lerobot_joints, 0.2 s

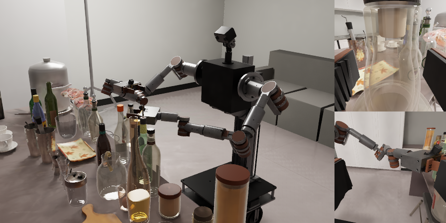R joints -44 72 94 -71 107 97 -61, 644 -143 272, -17 98 0, 98 17 0, 72. L joints -141 -66 161 -87 46 27 -102, 793 42 215, 73 -68 4, -68 -73 1, 56. Torso joints 465. Base. Camera 1580 1550 842, -53 -78 -34, -83 56 0
{"right_j1.pos": -43.6, "right_j2.pos": 71.7, "right_j3.pos": 94.0, "right_j4.pos": -70.9, "right_j5.pos": 106.7, "right_j6.pos": 96.8, "right_j7.pos": -61.2, "right_grip.pos": 99, "left_j1.pos": -140.8, "left_j2.pos": -66.0, "left_j3.pos": 160.7, "left_j4.pos": -86.5, "left_j5.pos": 45.9, "left_j6.pos": 26.5, "left_j7.pos": -101.9, "left_grip.pos": 78, "t1.pos": 465.0, "forward.pos": 0.0, "left.pos": 0.0, "turn_left.pos": 0.0}

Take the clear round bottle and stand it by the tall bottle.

{"right_j1.pos": -43.6, "right_j2.pos": 71.7, "right_j3.pos": 94.0, "right_j4.pos": -70.9, "right_j5.pos": 106.7, "right_j6.pos": 96.8, "right_j7.pos": -61.2, "right_grip.pos": 100, "left_j1.pos": -142.3, "left_j2.pos": -75.4, "left_j3.pos": 160.1, "left_j4.pos": -76.3, "left_j5.pos": 44.3, "left_j6.pos": 36.9, "left_j7.pos": -98.9, "left_grip.pos": 64, "t1.pos": 465.0, "forward.pos": 0.0, "left.pos": 0.0, "turn_left.pos": 0.0}
